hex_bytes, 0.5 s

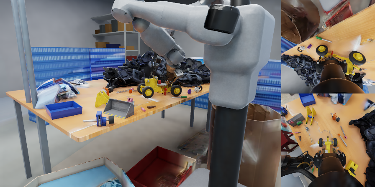R 77 150 1197, -25 96 -7, -28 0 96, 39. L 180 231 1165, 1 72 70, -93 27 -26, 0. Camera 295, 0 23 97, 100 0 0

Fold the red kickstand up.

7FD7FD8848048027F98D2800800800800800800FF3
